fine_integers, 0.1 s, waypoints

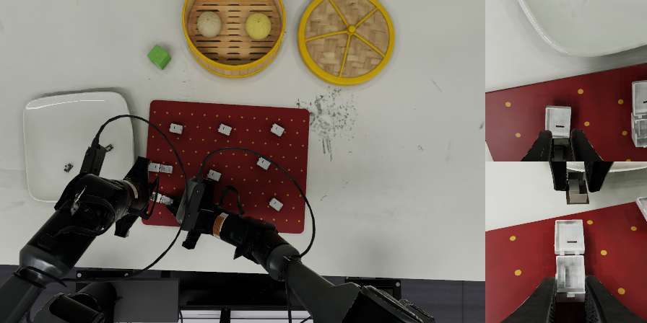R 205 148 16, 23 83 -51, 96 -27 0, 15. L 224 199 63, -3 1 -100, 97 -23 -3, 9. Camera 267 6 696, 5 0 -100, 3 -100 1
20525,14775,1583,-18428,-13976,-10453,1487,22377,19932,6274,-24447,-19311,279,949

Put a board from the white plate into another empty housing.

20562,14837,1659,-18504,-13954,-10422,708,21446,17899,6074,-24997,-18943,120,0
